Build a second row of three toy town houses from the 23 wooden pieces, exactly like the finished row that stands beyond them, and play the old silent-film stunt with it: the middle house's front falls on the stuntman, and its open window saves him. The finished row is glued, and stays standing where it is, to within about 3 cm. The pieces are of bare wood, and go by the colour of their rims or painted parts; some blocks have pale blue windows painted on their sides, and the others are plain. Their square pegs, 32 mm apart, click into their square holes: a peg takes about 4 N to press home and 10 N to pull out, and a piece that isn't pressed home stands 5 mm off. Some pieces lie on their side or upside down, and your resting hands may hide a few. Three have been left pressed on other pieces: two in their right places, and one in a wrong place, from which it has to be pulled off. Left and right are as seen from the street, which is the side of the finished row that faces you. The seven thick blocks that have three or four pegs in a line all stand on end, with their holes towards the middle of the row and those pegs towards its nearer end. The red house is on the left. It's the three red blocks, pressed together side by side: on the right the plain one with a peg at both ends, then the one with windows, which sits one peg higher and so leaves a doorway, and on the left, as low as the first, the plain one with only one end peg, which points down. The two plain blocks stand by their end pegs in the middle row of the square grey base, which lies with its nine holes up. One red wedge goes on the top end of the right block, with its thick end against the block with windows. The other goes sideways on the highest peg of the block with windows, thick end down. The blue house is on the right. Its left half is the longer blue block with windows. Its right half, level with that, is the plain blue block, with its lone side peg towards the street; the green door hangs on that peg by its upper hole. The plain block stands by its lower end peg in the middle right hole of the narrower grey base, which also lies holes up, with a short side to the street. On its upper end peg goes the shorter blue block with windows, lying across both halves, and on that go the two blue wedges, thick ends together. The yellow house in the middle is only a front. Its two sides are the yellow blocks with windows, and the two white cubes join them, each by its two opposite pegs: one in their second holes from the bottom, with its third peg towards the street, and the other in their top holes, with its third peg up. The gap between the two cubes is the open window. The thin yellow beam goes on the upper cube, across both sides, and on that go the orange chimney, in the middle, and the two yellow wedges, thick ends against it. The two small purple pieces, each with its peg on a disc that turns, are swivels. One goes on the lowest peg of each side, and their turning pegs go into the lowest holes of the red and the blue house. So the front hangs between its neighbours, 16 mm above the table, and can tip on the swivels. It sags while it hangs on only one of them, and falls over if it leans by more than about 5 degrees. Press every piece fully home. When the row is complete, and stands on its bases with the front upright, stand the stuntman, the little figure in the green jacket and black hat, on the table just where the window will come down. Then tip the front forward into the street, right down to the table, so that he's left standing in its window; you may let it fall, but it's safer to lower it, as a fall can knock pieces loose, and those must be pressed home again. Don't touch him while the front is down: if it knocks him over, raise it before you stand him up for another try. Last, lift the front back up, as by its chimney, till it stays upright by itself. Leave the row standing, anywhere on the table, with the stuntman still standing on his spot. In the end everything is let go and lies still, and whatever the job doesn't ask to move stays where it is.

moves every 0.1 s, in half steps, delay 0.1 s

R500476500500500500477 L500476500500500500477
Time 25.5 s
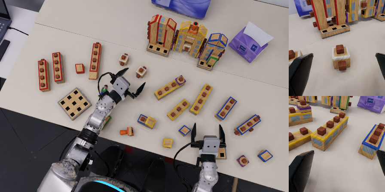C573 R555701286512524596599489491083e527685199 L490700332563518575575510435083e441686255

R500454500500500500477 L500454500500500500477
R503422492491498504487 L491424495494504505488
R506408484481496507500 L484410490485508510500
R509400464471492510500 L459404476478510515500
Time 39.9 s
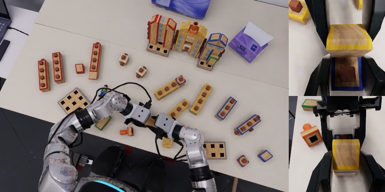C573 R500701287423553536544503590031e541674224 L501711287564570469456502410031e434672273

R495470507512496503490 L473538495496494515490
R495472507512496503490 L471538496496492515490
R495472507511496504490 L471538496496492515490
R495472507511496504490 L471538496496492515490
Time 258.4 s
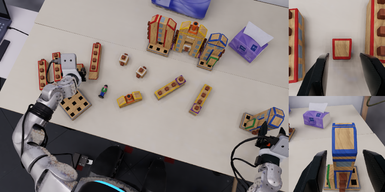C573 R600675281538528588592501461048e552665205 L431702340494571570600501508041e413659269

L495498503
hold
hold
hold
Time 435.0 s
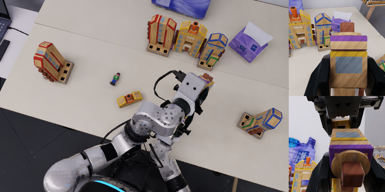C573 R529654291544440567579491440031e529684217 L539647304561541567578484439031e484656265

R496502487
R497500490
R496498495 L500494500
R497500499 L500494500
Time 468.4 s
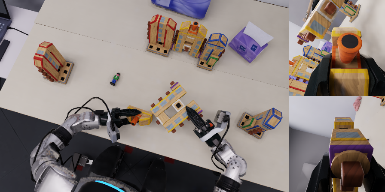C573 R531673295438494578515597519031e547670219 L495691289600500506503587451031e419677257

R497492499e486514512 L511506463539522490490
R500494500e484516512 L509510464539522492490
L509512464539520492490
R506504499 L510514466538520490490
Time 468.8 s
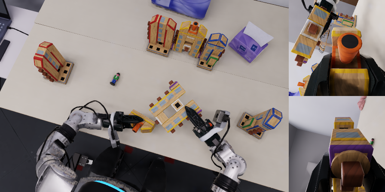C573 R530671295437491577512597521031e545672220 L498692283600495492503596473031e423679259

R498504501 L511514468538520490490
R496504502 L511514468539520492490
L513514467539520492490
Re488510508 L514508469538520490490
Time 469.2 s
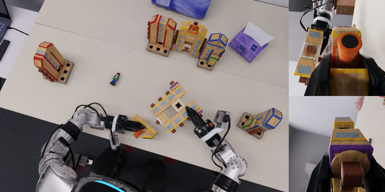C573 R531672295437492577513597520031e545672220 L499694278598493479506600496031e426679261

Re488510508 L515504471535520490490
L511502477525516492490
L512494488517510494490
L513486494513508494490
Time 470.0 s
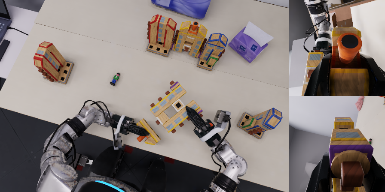C573 R530672295437492577513597520031e544673221 L503694274593497464511597522031e428677265

L505488497497500495490
L503492501
L503492501
L502492499
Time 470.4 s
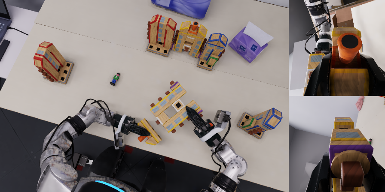C573 R530672295437492577513597520031e544673221 L504694274593497463512597523031e428676267

L502492499
L500494500
hold
hold
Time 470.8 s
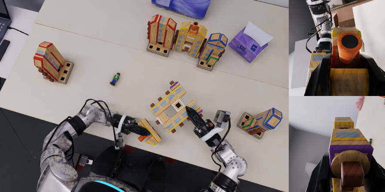C573 R530672295437492577513597520031e544673221 L504693274593496463513597522031e428676267

hold
L501476502
L502452504498502501490
L504440505496502500490
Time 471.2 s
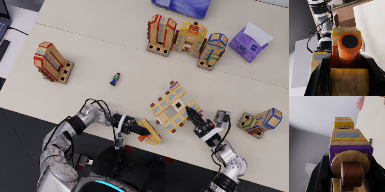C573 R530672295437492577513597520031e544673221 L504691274593496463513597522031e428676267

L504440505
L504448505497502499490
L503454505
L502470504
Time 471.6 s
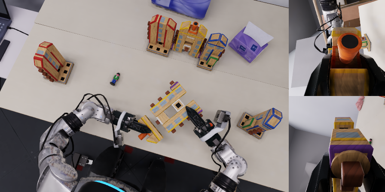C573 R530672295437492577513597520031e544673221 L504682275593495462513597519031e426674268

L502484504
L502494504
L502496504
L502496504
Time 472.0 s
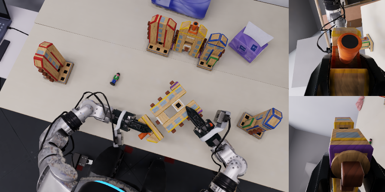C573 R530672295437492577513597520031e544673221 L504680275592495462513597519031e426673269

L502496504
L502496504
hold
hold
hold
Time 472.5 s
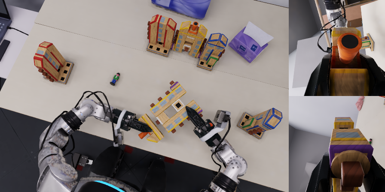C573 R530672295437492577513597520031e544673221 L505679275592495462513597520031e426673269

hold
L502500504
L504498505
L506498504
L506500504
L504500505
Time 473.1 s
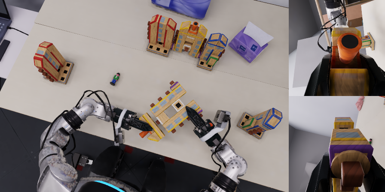C573 R530672295437492577513597520031e544673221 L505679276592495462514597520031e427673270

L504502503
R499500498 L503502501
R497500499 L504500503
R496502497 L504498505
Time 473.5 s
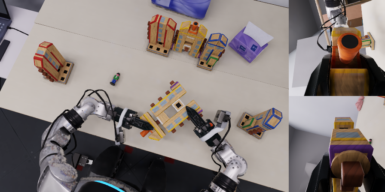C573 R531672295437492578513597520031e544673221 L506679277592495462513597519031e428673270

R496502497 L504498503
R496502495
R494502496
R494502496
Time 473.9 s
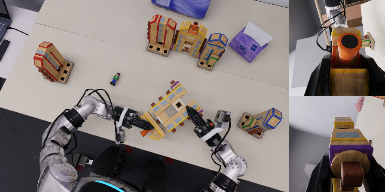C573 R531672295438492578514597521031e544673221 L506679277592495462513597519031e428672271

R496500497
R496500497
hold
hold
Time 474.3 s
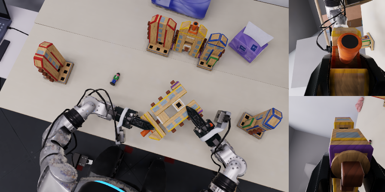C573 R531672295438492578513597521031e544673221 L506679277592495462513597519031e428672271

hold
R499500498 L497500499
R500498500 L493500495500500500490
L489504492
L489506492
R504500503 L491506495
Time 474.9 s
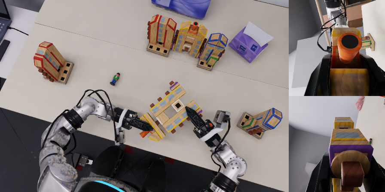C573 R530672295437492577513597520031e544673221 L506679276592495461514597519031e428673270

R506498504 L495504498
R506498504 L498506501
R506500504 L499506503
R505500502 L502506504
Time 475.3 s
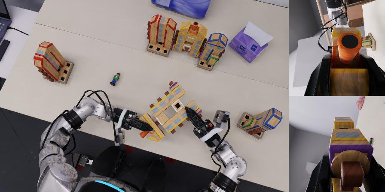C573 R530672295437492577512597521031e544673221 L506678276592494462514597519031e427673270

L502506504
L501506502499498503490
R500504500 L501506502
R497504499 L501504502
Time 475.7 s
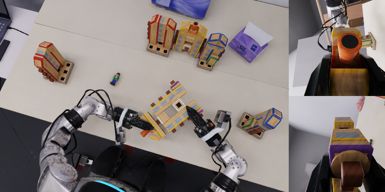C573 R531672295438492578513597521031e544673221 L506678277592494462514597519031e428673270

R495502498 L501502502
R495502498
R495502498
R495502498
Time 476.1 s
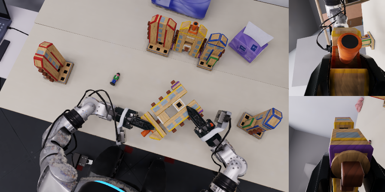C573 R531672295438492578514597521031e544673221 L507679277593495463513597519031e428673270

R495502498
R494502496
R495502498
R495500498
R495500498
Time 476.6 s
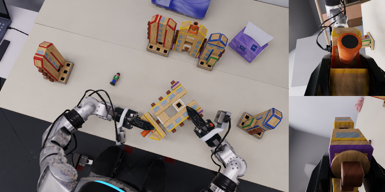C573 R531672295438492578514597521031e544673221 L507679277593495463513597519031e428673270

R496500497
R496500497 L494502496
R497500499 L488502493
L487504491
L489504492
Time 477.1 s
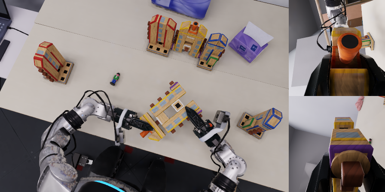C573 R530672295437492577513597520031e544673221 L506679276593495463513597519031e427673270

R504498503 L491522495
R505498502 L492538497
R505498502 L493550499
R505498502 L494546496501504506490
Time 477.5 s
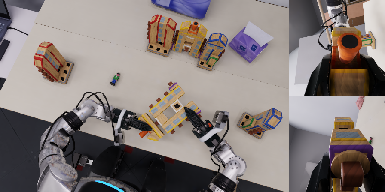C573 R529672294436492577512597520031e544673221 L505681277593492464516597519031e427673269

R505498502 L492540493501504506490
R505498502 L494538492501504506490
R505498502 L494534492500504504490
L494534492498504505490
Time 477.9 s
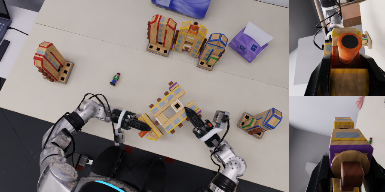C573 R530672294437492577513597520031e544673221 L504685277593492464516597520031e428674269

L495532494500504504490
L496530493500504504490
L496528491501504506490
L496522491501504506490
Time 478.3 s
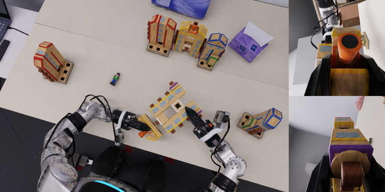C573 R530672294437492577513597520031e544673221 L504689277593492463516597519031e429675269

L496516491500504504490
L496514491498504505490
L496514491498504505490
L496514491500504504490
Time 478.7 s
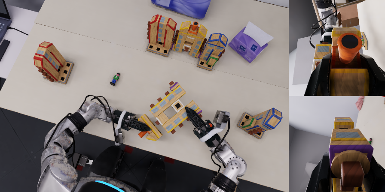C573 R530672294437492577513597520031e544673221 L504690277593492463516597520031e430675269

L495512489500504504490
L496510493
L497506495
L498506496
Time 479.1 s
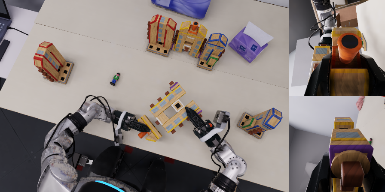C573 R530672295437492577513597520031e544673221 L504691277592493462515597519031e430675269

L499504498
L499502498
hold
hold
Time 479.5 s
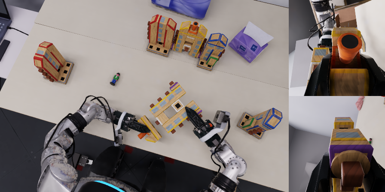C573 R530672295437492577513597520031e544673221 L504691276592494462514597519031e429675269

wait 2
L501470497
L504442494499498503490
L504426494
L505430493
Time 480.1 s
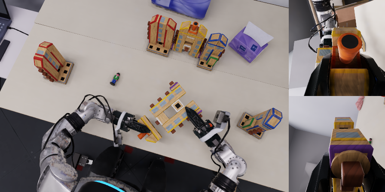C573 R530672295437492577513597520031e544673221 L504687276592497462512597520031e428674268

L503456496
L502476499
L499490503
L499494503
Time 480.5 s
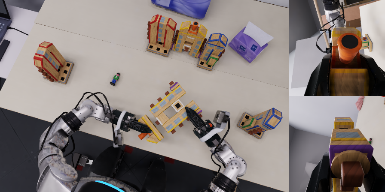C573 R530672295437492577513597520031e544673221 L504680275592496462512597519031e426673268

L499494503
L499494503
L499496503
hold
hold
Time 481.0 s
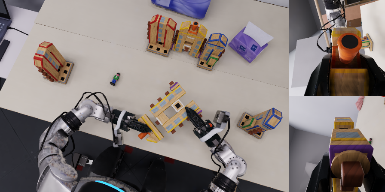C573 R530672295437492577513597520031e544673221 L504680275592495462513597519031e426673269

hold
L503498501
L504498503
L504498505
L507500505
L509500505
L508500503
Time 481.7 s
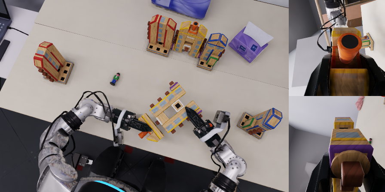C573 R530672295437492577513597520031e544673221 L505679276593495463513597519031e426673269

R497500499 L506500504
R497500499498498501490 L506500504
L506500504
R495502498 L508500503
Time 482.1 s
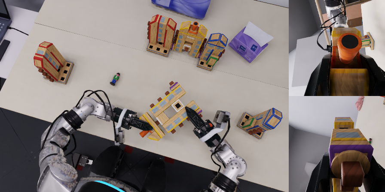C573 R530672295437492577513597520031e544673221 L505679277593495463513597519031e427673270

R495502498 L505500502
R495502498 L505500502
R496502497
R496502497
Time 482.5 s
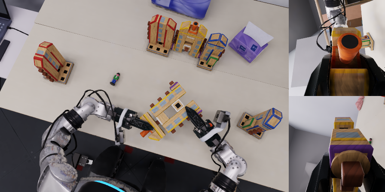C573 R530672295437492577513597520031e544673221 L506679277592495462513597519031e428673270

R496502497
R497502499
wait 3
R494504496498496501490 L503496505500498500490
R490506494 L504494509499496498490
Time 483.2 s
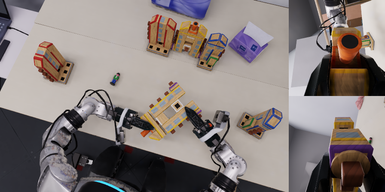C573 R530672294437492577512597520031e544673221 L506679277593495462513597519031e428673270

R488508493498494501490 L506492513
R483508493496492502490 L509490513501496497490
R479510493496490500490 L511488517503494496490
R478512491494488501490 L508488516503492496490
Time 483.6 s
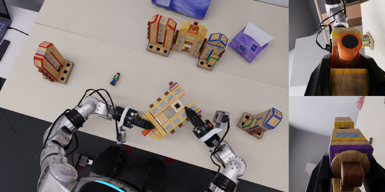C573 R530673294437492577512597520031e544673221 L507679278593495463512598518031e429673271

R474514488494488501490 L506488517505492496490
R473514486494486501490 L507486519504492494490
R471516485493486499490 L508486521505492493490
R465518484491484500490 L508484521505492493490
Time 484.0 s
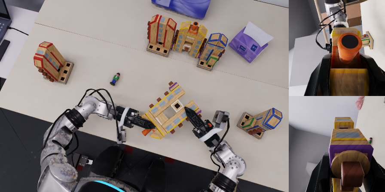C573 R530673295437492577512597520031e544673221 L507679278593496463512598518031e429673271

R500500500500500500490 L500500500500500500490
hold
hold
R496502497
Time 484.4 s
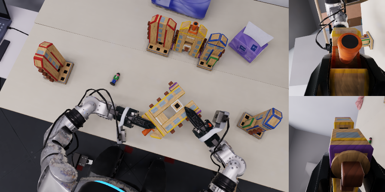C573 R530673295437492577512597520031e544673221 L507679278593495463512598517031e429673271

R495502498 L501498502502498499519
R495502498 L501498502502500499519
R496502500 L501498502500500500515
R506500504 L498502496
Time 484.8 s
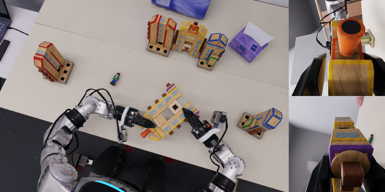C573 R528673294435492576511598519031e543674221 L508678279593495464512597519048e429673271

R506498504 L496506497
R504498503 L497504499
L497504499
L487504504
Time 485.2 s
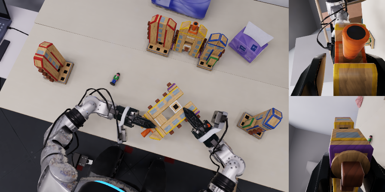C573 R529673294436493576511597519031e543674221 L508678278593495463512598518049e429673271

L476504510
L455504518
L440506523
L426508527
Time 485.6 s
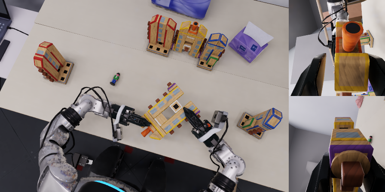C573 R529673294436492576511597519031e543674221 L502678280593495464512598517049e426671271

L425506528
L452506519
R499496503504498498490 L480500532502496499500
R498492505507494496490 L499494547504492498500
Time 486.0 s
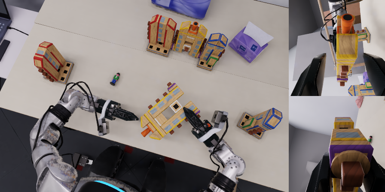C573 R529673294436492576511597520031e543673221 L492679285593494464513598517049e422666272

R500494504505496497490 L511490559504490498507
L517492554502492499507
L520494546503492501500
L516500537501494502500
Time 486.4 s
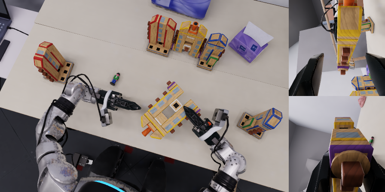C573 R529672295434491575512597523031e544672222 L494676294595492469515597520055e426665276

L517500525501496502500
L517500516501496502500
L517500512
L518496509
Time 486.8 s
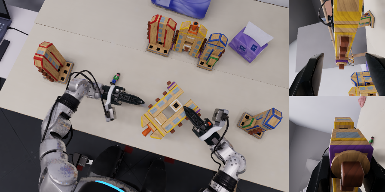C573 R529672295434491575512597523031e544672222 L497676298595493471514597520055e430664278

L516494510504496498500
L516496510
L517490512
L513494509
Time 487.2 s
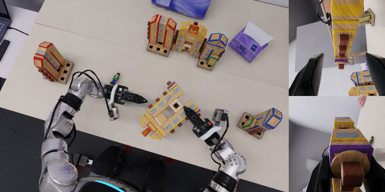C573 R529672295434491575512597523031e544672222 L500675299596492472514597521055e432664279

L506498504
hold
hold
hold
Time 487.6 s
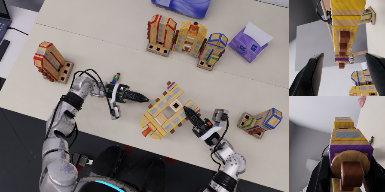C573 R529672295434491575512597523031e544672222 L501675300596492473514597521055e433664279

L503496501
hold
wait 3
L523500489
L546500480501498502500
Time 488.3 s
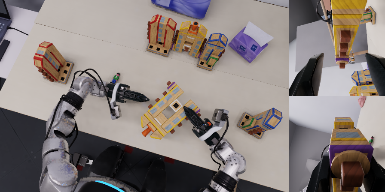C573 R529672295434491575512597523031e544672222 L501675300596493473513597522055e434664279

L558494478
L557492481
L548494488
L536494491
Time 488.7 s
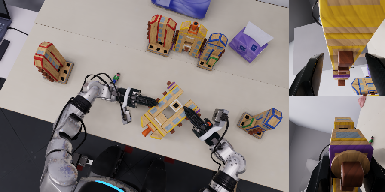C573 R529672295434491575512597523031e544672222 L511675296596494473512597522055e437668278

L521494497501498497460
L509494500501498497460
L503494501501500497460
L501498502500500500469
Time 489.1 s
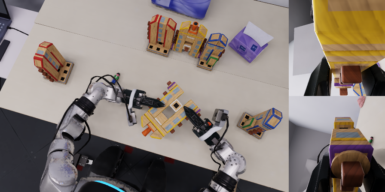C573 R529672295434491575513597522031e544672222 L515675295596494473513597523032e440669278

L501498502500500500469
L500500500500500500469
R497500499500498500519
R497500499500498500519
